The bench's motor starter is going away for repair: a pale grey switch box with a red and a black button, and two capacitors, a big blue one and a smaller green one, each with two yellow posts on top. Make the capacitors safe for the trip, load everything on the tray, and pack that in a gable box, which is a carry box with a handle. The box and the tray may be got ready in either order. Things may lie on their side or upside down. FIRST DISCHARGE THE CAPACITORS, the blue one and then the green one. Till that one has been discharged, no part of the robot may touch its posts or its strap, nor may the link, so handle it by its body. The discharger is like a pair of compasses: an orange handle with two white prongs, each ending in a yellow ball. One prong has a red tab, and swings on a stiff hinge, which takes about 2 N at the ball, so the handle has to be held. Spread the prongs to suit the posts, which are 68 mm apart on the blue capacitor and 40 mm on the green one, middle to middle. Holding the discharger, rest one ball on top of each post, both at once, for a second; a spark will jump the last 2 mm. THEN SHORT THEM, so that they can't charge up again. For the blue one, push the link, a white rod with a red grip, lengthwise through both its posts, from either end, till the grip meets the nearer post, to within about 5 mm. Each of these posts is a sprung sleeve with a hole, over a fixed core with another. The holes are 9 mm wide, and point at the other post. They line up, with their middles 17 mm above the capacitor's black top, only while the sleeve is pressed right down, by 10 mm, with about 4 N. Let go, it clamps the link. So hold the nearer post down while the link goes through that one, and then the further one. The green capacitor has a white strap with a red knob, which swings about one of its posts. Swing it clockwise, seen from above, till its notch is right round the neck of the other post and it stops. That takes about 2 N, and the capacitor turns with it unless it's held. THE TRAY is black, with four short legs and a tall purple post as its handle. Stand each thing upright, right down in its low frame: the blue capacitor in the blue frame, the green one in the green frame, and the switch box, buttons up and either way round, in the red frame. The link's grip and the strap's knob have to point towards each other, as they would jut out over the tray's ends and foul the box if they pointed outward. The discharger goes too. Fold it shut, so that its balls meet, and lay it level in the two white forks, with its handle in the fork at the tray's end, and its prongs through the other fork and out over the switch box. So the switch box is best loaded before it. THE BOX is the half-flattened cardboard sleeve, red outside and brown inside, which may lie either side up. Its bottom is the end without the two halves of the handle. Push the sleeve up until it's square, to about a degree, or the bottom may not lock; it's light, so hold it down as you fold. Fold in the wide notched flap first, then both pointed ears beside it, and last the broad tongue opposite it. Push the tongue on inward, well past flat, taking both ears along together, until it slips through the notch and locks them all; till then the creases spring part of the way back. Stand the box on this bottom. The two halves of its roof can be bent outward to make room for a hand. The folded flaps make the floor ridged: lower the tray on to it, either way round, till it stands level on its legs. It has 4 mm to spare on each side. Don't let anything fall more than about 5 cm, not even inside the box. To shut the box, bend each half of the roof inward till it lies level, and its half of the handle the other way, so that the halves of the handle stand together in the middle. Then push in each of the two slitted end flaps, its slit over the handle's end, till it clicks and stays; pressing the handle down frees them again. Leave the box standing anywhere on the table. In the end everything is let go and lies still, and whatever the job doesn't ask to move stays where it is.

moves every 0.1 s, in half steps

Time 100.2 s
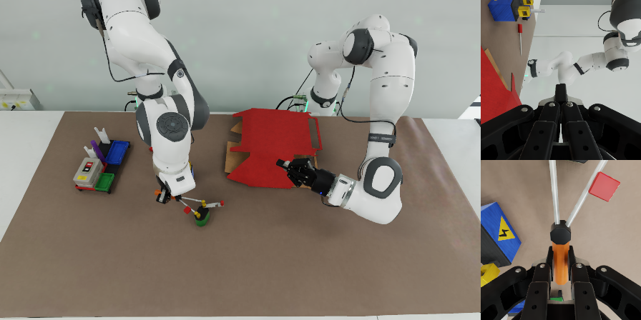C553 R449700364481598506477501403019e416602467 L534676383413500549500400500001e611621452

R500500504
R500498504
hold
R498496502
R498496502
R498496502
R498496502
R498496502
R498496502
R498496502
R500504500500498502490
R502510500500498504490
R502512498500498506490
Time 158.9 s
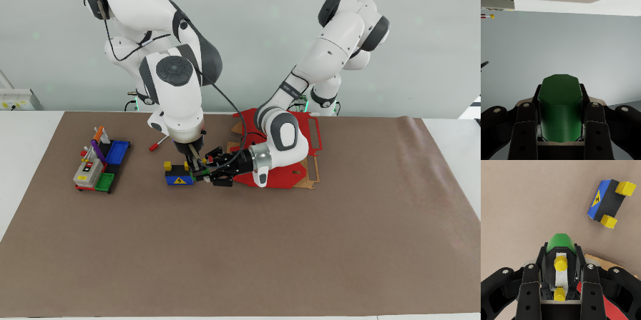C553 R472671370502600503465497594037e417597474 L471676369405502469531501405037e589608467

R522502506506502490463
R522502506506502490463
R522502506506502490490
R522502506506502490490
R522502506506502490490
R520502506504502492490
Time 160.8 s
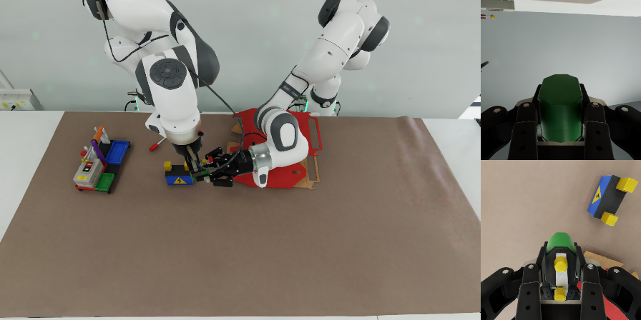C553 R473671370505600505466497594037e416598474 L471676369405502469531502405037e589608467

R520498506 L498498498500500500524
R518498506 L498498498500500500524
R518498506 L498498498500500500524
R510498502 L500500500500500500517
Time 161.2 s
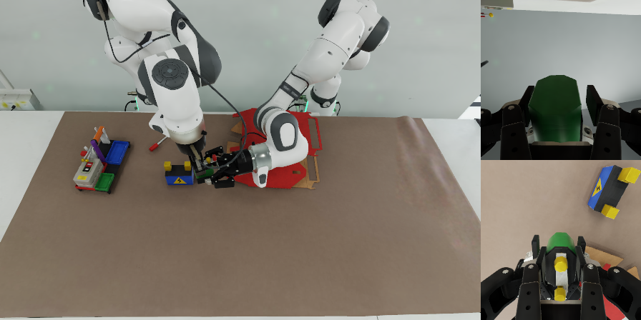C553 R476671371507599507465496594037e417598474 L471675369405501469531501405059e589608467

R496498494 L502506502
R488498492 L502508504
R488496490 L502506504
R488496490 L502506504
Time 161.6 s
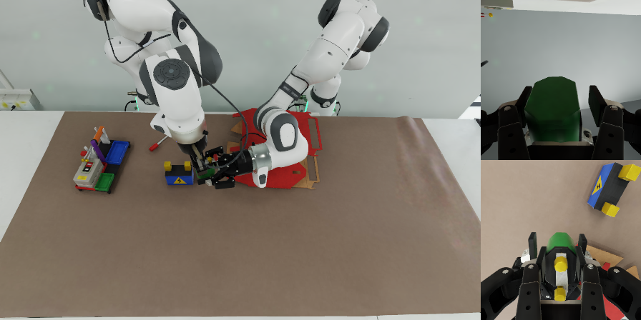C553 R476672372508599507465496594037e417598474 L471675369405501469531501405061e589608467

R488496490 L502504504
R488496490 L502504504
R488496490 L502504504
R488496492 L502502504
R490498492 L530502513
R494498496 L560502523
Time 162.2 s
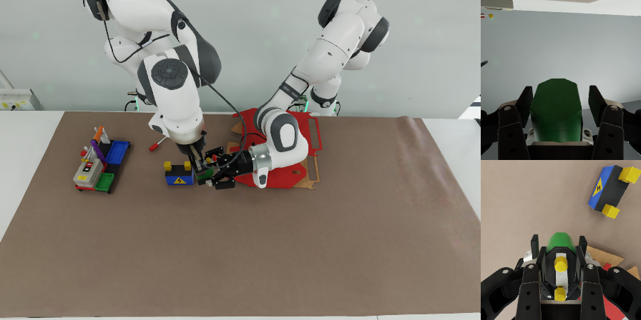C553 R476671371508599506465497594037e417598474 L471676369405501469531502405061e589608467

R496500496 L585498532
R496500498 L603490542
R496500498 L611484550
R496500498 L613484558
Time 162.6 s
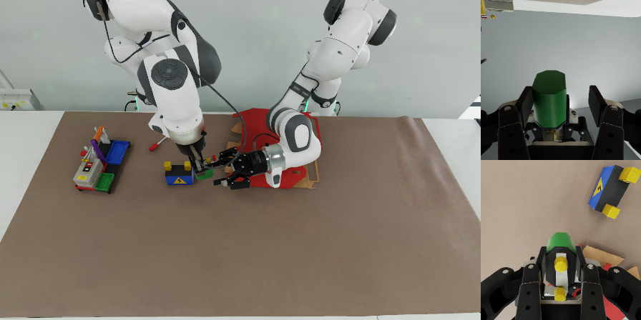C553 R476671371508599506465497594037e417598473 L484677370405501468532503405061e594604470

R466508501500488506490 L583486552
R438514505500478506490 L553486543
R414522506500470508490 L525488535
R398526512500466508490 L511490528
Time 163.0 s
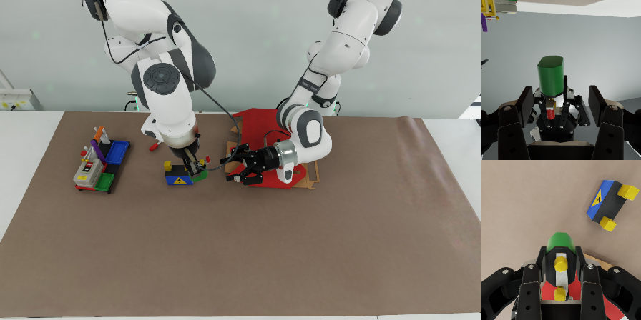C553 R470673369507599508456496590037e415598473 L491676373405501467533502406061e596600475

R390526520500462508490 L509490524
R389522526498462510490 L508490522
R389520528496462510490 L508490522
R389520528496462510490 L508490522
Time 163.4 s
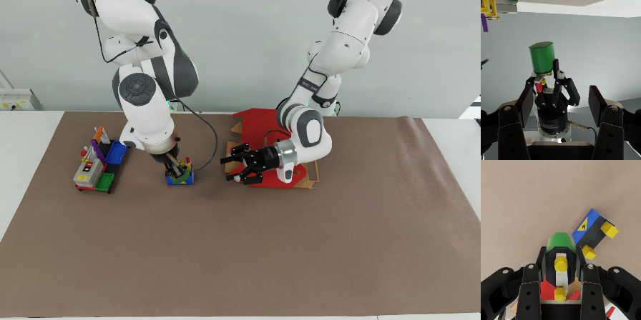C553 R456677370504599511440494580037e412596475 L491677374405501467533502405061e596600475

R393522528494462510490 L508490522
R391522526494462510490 L508490522
R391524526494462510490 L510490518
R393522526496462510490 L510492512
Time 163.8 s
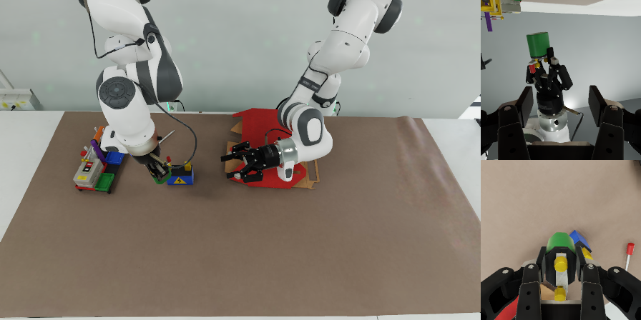C553 R442681371501599511427493568037e409594478 L492676376405501469531501405061e597599476

R391524528496462510490 L506494506
R391524528498460510490 L504498504
R393522526498462510490
R393522526498460510490
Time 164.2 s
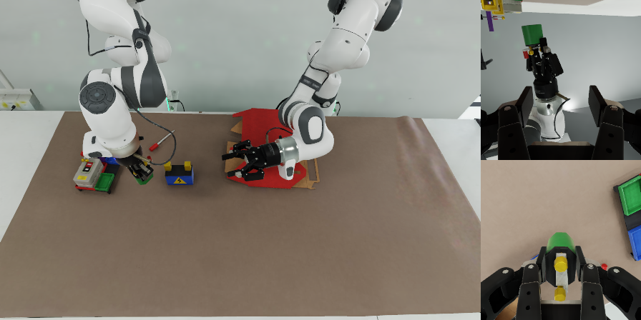C553 R428685373497599512416491553037e407593480 L492675376405501469531501405061e597599477

R393522526500460510490
R395522526500460510490
R395522528500462508490
R395520526500460508490
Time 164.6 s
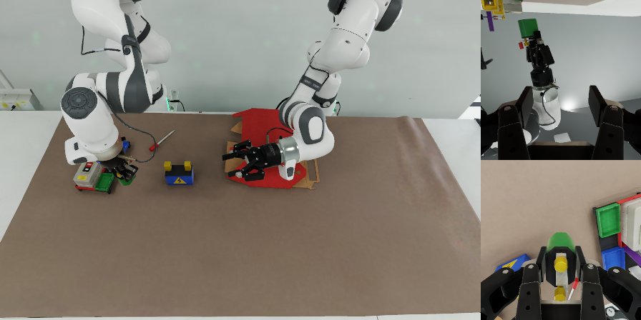C553 R413689374494599513407489536037e405593481 L493675376405501469531501405061e597599477

R397520528500462508490
R397520528500460510490
R401520528500462510490
R409520528500464508490
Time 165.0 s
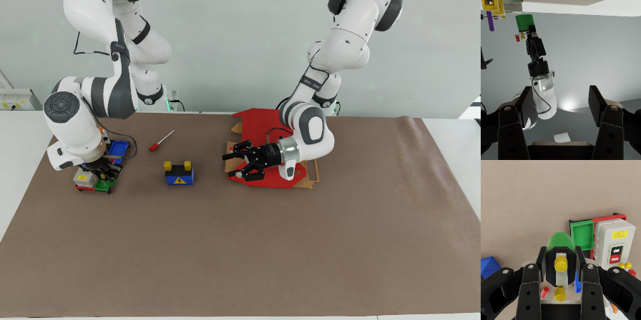C553 R400693375490599513403488518037e403592481 L493675376405501469531501405061e597599477

R427524532498474508490
R445528533498482508490
R459528535498486508490
R469524533498488506490
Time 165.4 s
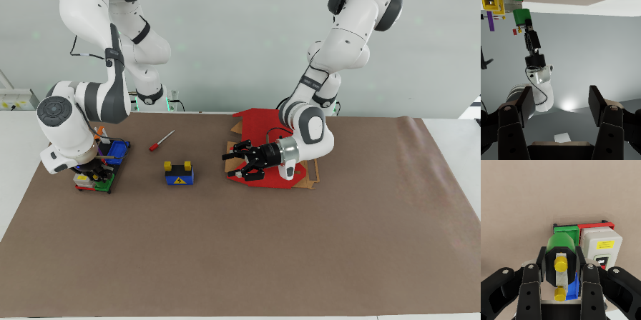C553 R393698377489598513401487511037e401592482 L493675376405501469531501405061e597599477

R473514529496490506490
R475510527496492506490
R477508528496494506490
R479510528496494508490
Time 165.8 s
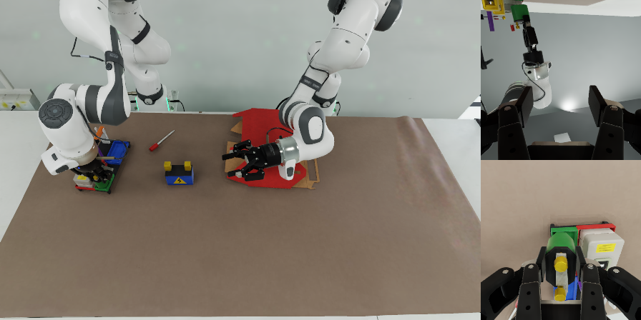C553 R391701378489599513401487510037e401592482 L493675376405501469531501405061e597599477

R479510528496494508490
R479512526496496506490
R481506524498496506490
R482502522498496506490
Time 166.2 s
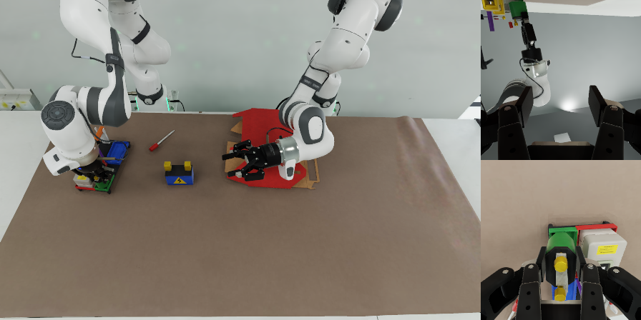C553 R391703379488598513401487509037e401592482 L493675376405501469531501405061e597599477

R484498520496496506490
R486496518496496506490
R486496518496496506490
R486494520496496506490
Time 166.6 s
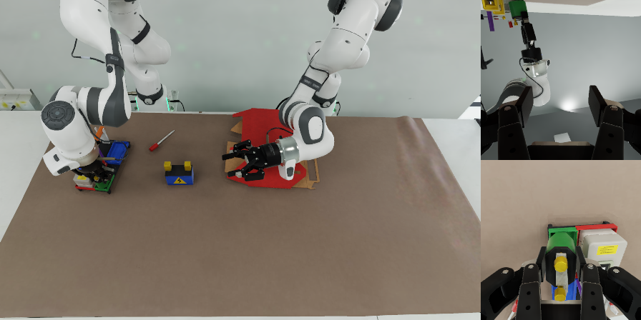C553 R391703379488598513401487509037e401592482 L493675376405501469531501405061e597599477

R486494520496496506490
R486494520498496506490
R486494520498496506490
R486494520498496506490
R486494520498496506490
R486494520498496506490
R488494518496496506490
R492496512
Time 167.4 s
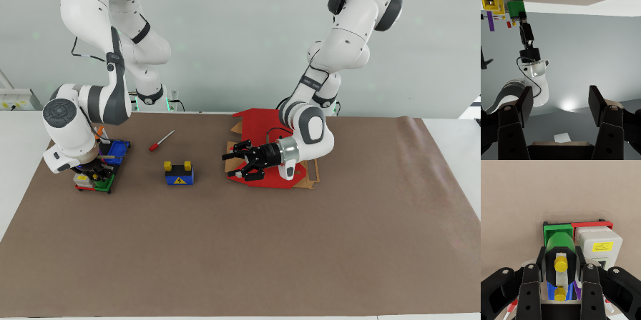C553 R389703381486598512401485508037e401592484 L493675376405501469531501405061e597599477

R496498508
hold
hold
hold
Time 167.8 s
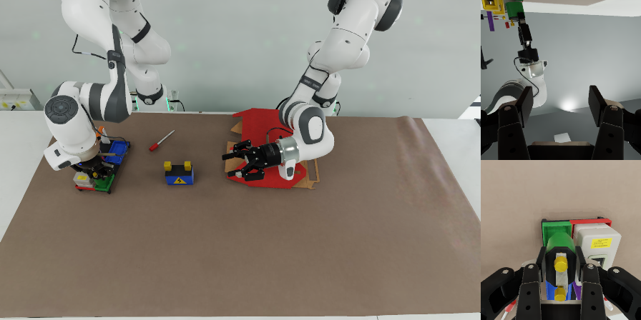C553 R389703382486598511401485508037e401591485 L493675376405501469531501405061e597599477

hold
hold
hold
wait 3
R504504498
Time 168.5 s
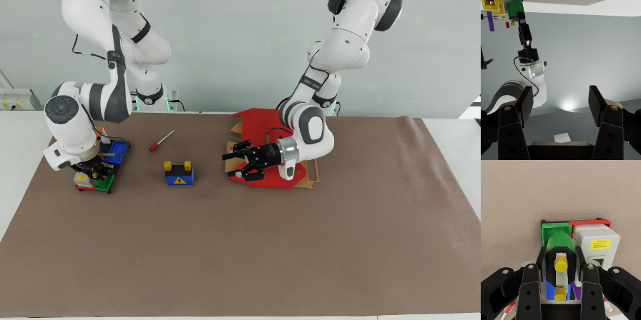C553 R389703382485598511402484507037e401591485 L493675376405501469531501405061e597599477

R506510496
R504516498
R502520498
R502518494
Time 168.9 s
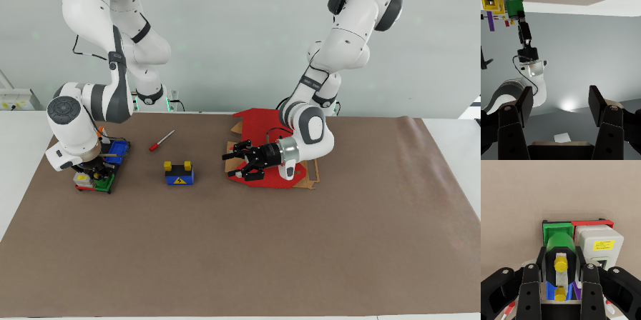C553 R389704382485598510401484507037e401591485 L493675376405501469531501405061e597599477

R504516492
R506512488
R506512486
R506512484
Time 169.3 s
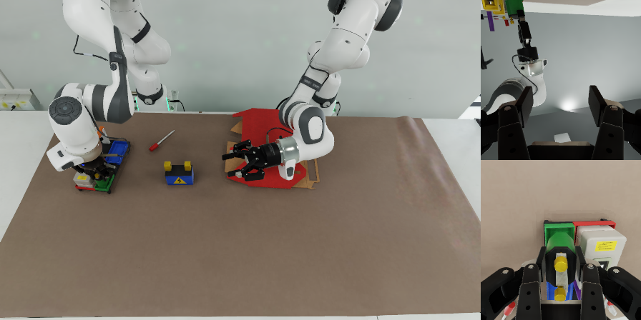C553 R390704382485598510401485506037e401591485 L493675376405501469531501405061e597599477

R506512482
R506516482
R504518482
R504520484
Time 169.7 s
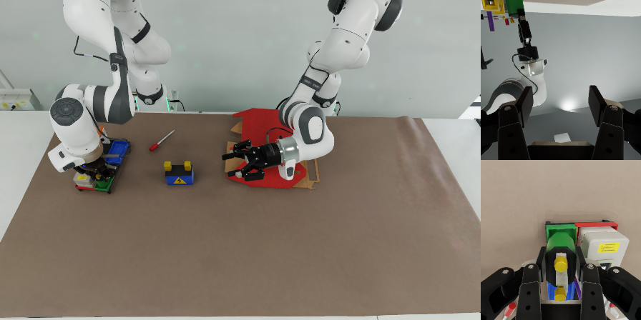C553 R390705382485598510401485506037e401591485 L493675376405501469531501405061e597599477

R502520484
R500520486498506494490
R500520488492506488490
R498518494488506484490
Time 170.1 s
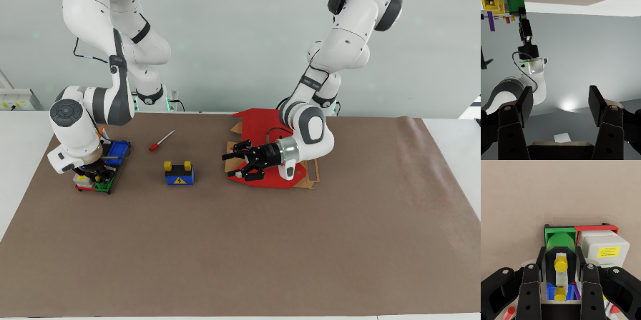C553 R389707381486599508401485507037e401591485 L493675376405501469531501405061e597599477

R500518500486506478490
R502512504485504474490
R504508508485504474490
R506508508488502480490
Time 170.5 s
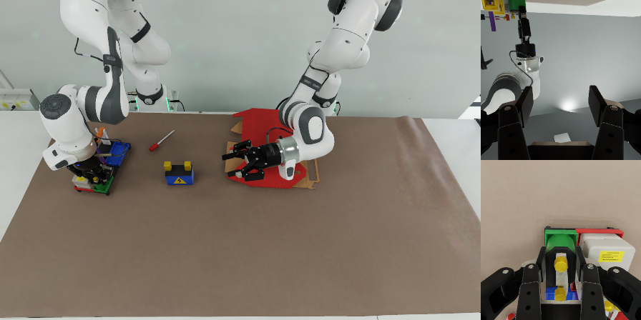C553 R388708380495600500401495509037e400590487 L493675376405502469531501405061e597599477

R508506508494502486490
R508506508498502490490
R510506506500504490490
R510506506500504490490
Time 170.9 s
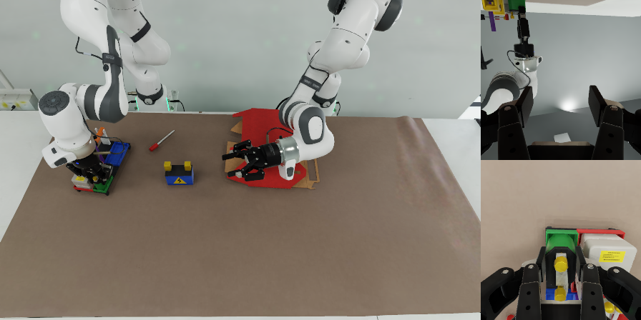C553 R388708380496600498400496509037e400590488 L493675376405502469531501405061e597599477

R510506506500504490490
R510506506500504490490
R510506506500504490490
R510506506500504490490
R510508506500502492490
R510508506502502494490
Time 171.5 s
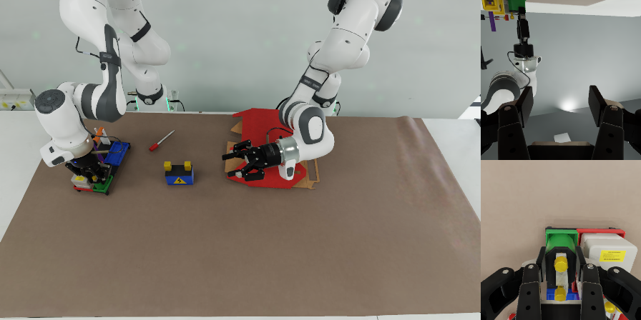C553 R388708381498600498401499510037e400590489 L493675376405502469531501405061e597599477

R510510504
R512510504
R512510504
R504506502502500496514
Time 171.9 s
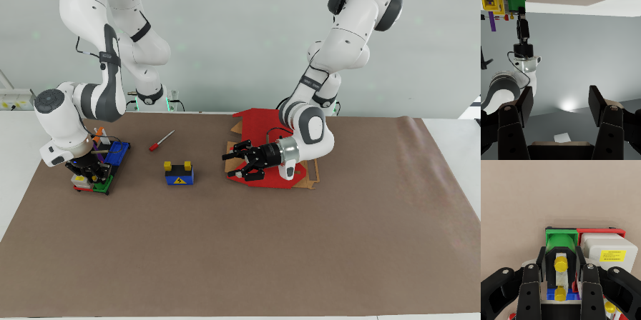C553 R388708381499600498401499510037e400590489 L493675376405502469531501405061e597599477

R498502500502500496505
R498502500502500498505
hold
R498474500
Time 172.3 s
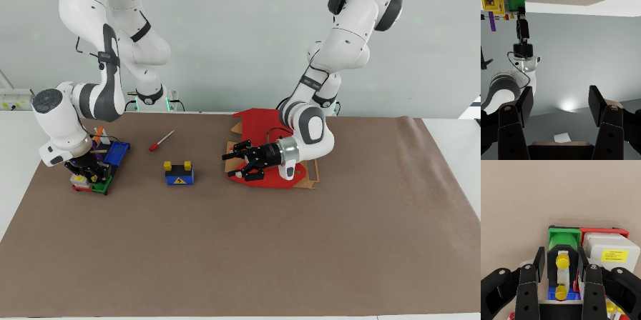C553 R387708381500600498401500511042e400589489 L493675376405502469531501405061e597599477

R500446498
R504426502
R508412506504502498500
R523422526506508496500
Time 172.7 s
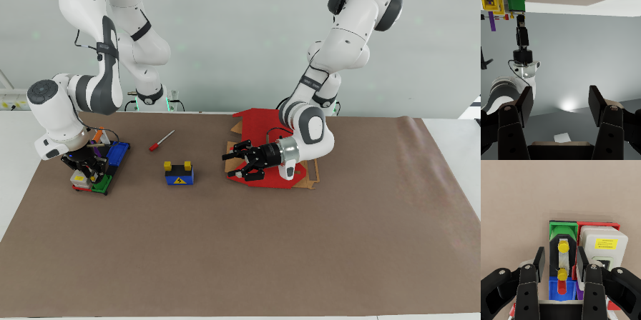C553 R388700382500600498401500511042e401588493 L493675376405502469531501405061e597599477

R539436547510514494500
R553460563512520494500
R562476575514526494500
R566486583514528494500
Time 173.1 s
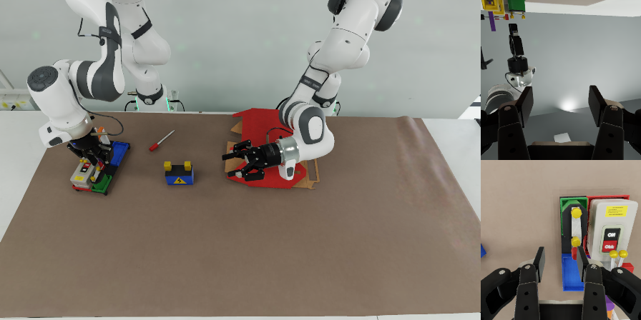C553 R394695391504600503402503519042e402587500 L493675376405502469531501405061e597599477

R549490563510520496500
R545498563510520498500
R547508567512522498500
R543510557512520498500
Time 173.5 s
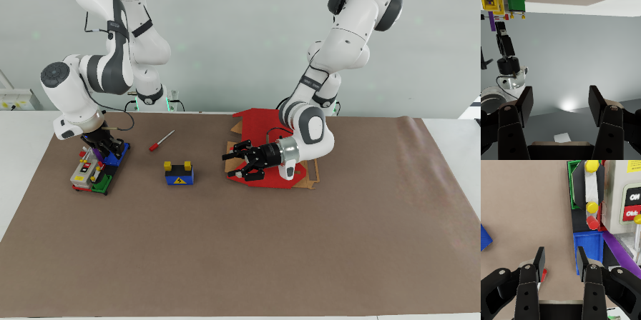C553 R400696399506600507404504527042e403586506 L493675376405502469531501405061e597599477

R545520559512520498500
R547526561512520498500
R551532567512522498500
R541522551510518500500
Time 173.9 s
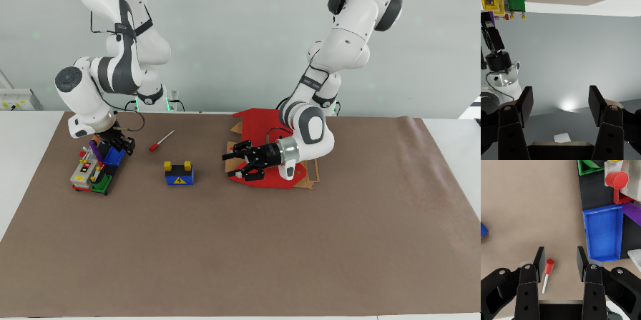C553 R406702409509599513407504537042e404586509 L493675376405502469531501405061e597599477

R541522551508518500500
R545524551508520500500
R547528553508522500500
R539522541506518502500
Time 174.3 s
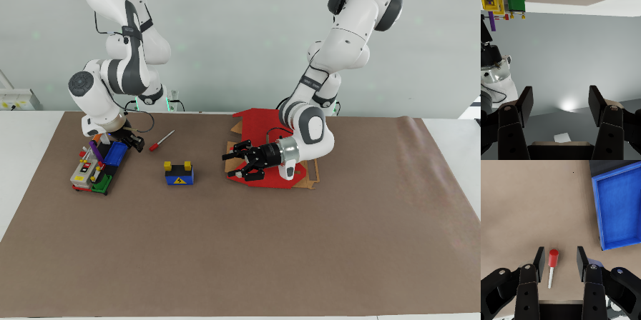C553 R412708418512598518410503545042e405586511 L493675376405502469531501405061e597599477

R535518537504516502500
R531514531502514502500
R529510527502514502500
R528508523502512502500
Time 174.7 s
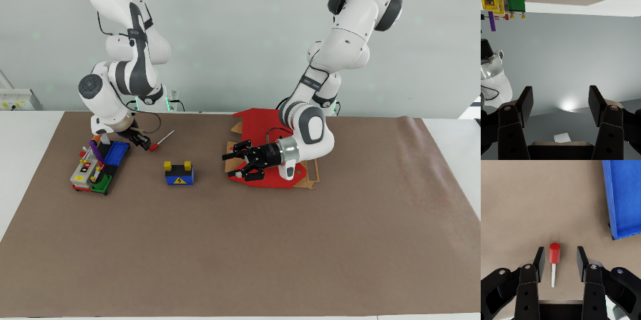C553 R416712424513597521413501550042e406586513 L493675376405502469531501405061e597599477

R526504517502512502500
R522500510500510502500
R520498508500508502500
R520498506500508500500
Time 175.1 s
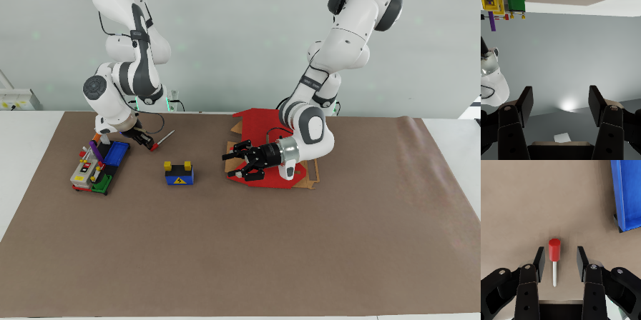C553 R417714427514597522415501552042e406586514 L493675376405502469531501405061e597599477

R520496506500508500500
R520498506500508502500
R518494502500506502500
R516492498
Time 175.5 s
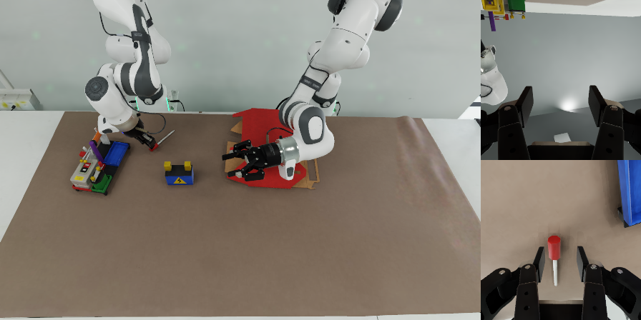C553 R419715429515596523416501554042e406586514 L493675376405502469531501405061e597599477

R512488494
R510488492
R510488492
R510488492
R510488492
R510488492
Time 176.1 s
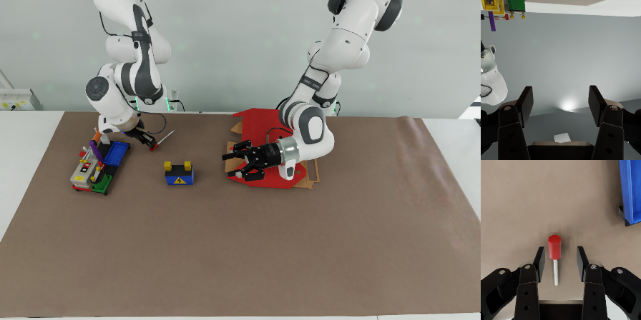C553 R419715429515596523416500555042e406586514 L493675376405502469531501405061e597599477

R510488492
R508490494
R504492494
R502496496
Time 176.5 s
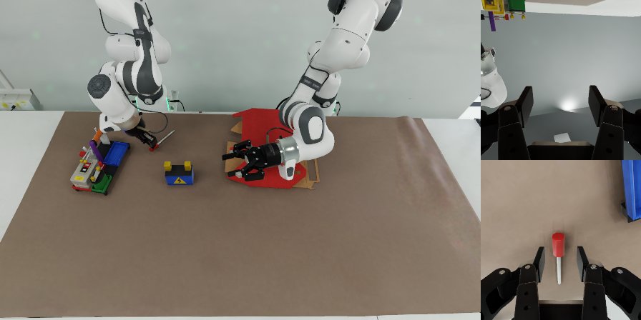C553 R420714428515597521417500555042e406586515 L493675376405502469531501405061e597599477

R500498496
hold
hold
hold
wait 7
